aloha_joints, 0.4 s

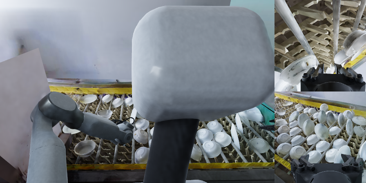R joints 8 -24 -28 84 62 -32 -68, 412 -577 264, 71 38 -59, 48 -88 1, 89. L joints 132 73 -72 -90 61 -10 58, 710 142 65, 84 23 -49, 12 80 59, 30. Camera -171 43 727, 90 -5 -43, -5 -100 0
[2.299, 1.282, -1.248, -1.574, 1.065, -0.180, 1.021, 0.34, 0.146, -0.415, -0.491, 1.464, 1.081, -0.551, -1.180, 1.00]

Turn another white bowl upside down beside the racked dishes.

[2.301, 1.214, -1.261, -1.537, 1.069, -0.129, 0.997, 0.36, 0.146, -0.415, -0.491, 1.464, 1.081, -0.551, -1.180, 1.00]
